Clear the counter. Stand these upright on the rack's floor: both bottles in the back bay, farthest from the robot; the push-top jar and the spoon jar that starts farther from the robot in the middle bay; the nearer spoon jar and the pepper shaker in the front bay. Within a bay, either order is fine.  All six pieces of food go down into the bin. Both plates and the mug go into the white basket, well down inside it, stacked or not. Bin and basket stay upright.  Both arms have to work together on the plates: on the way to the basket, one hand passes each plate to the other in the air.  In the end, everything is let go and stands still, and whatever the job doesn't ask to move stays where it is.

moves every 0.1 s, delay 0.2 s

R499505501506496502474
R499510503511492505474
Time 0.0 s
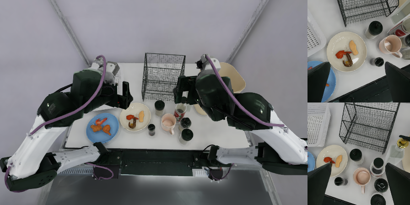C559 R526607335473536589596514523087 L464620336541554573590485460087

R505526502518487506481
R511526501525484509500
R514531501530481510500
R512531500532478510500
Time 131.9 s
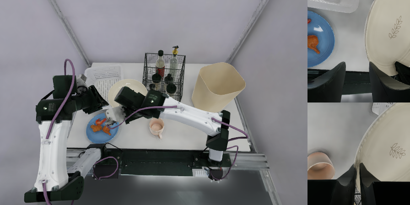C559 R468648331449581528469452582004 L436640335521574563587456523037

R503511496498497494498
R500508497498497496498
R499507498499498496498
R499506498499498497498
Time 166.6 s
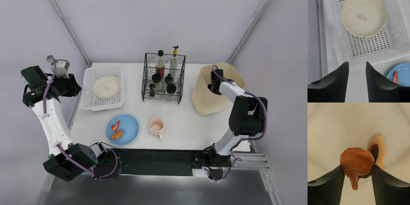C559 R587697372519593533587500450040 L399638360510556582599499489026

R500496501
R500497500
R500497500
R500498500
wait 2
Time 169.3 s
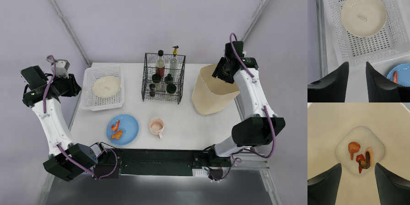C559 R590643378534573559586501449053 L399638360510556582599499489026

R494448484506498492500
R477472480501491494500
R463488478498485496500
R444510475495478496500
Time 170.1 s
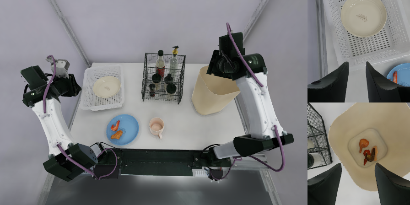C559 R572622369526564572595498468053 L399638360510556582599499489026

R420529477496468501500
R419527477496468501500
R418527476496468502500
R417526475496468501500
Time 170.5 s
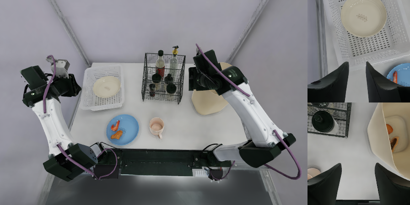C559 R546635357501572569600494506053 L399638360510556582599499489026

R416529476495467501500
R414534476494467500500
R415538475494467499500
R415539474494467498500
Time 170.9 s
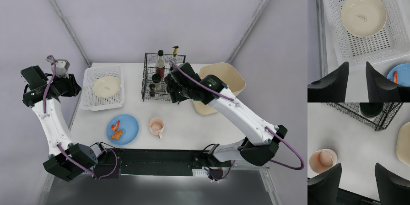C559 R521642348479576561592495538053 L399638360510556582599499489026

R415538473494467499500
R416537472494467498500
R416532472495467499500
R415525471496466500500
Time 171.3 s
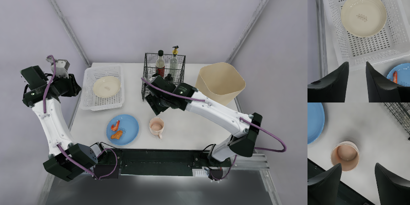C559 R498656339466583544575496566053 L399638360510556582599499489026

R416523469496465500500
R418524468495465499500
R420527467495465497500
R425532468496467496500
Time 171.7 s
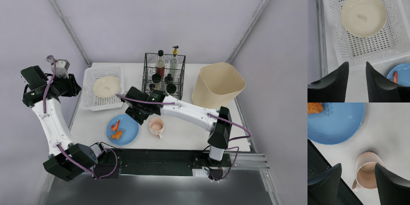C559 R474667330459587527551498586053 L399638360510556582599499489026

R431536469497469496500
R449538477498477496500
R465537484498484497500
R485524490499490498500
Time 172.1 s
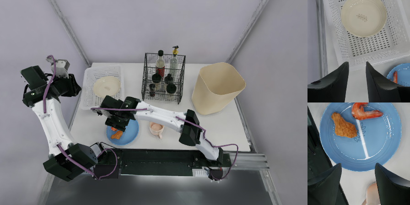C559 R448677323455588512524499597053 L399638360510556582599499489026

R494510494499494499500
R496499497499496501500
R496498497499497502500
R496499497499497502500
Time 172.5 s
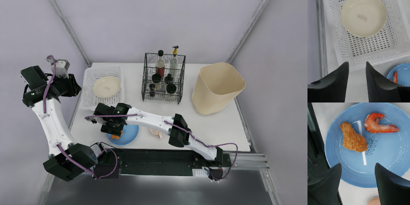C559 R443685320457590507515499599053 L399638360510556582599499489026

R497502497499497501500
R497502497
R497502498
R497502499
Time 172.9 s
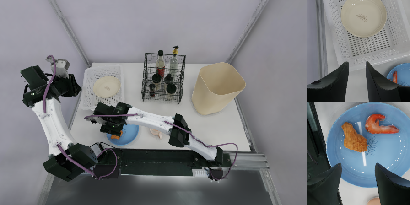C559 R442684320456590506514500599053 L399638360510556582599499489026

R498502499
R498502500
R499502500
R500502500
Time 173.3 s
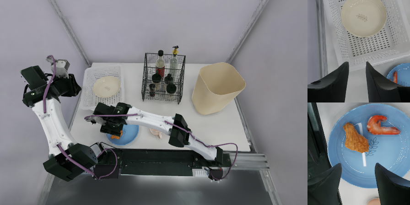C559 R442684320455589505512501599053 L399638360510556582599499489026

R501503500
R501503499
R501503499
hold
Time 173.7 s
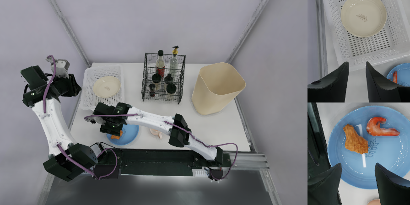C559 R441684320455589505512500599053 L399638360510556582599499489026

hold
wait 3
R494510501501500501521
R487519501501501503521
R486531501501500502515
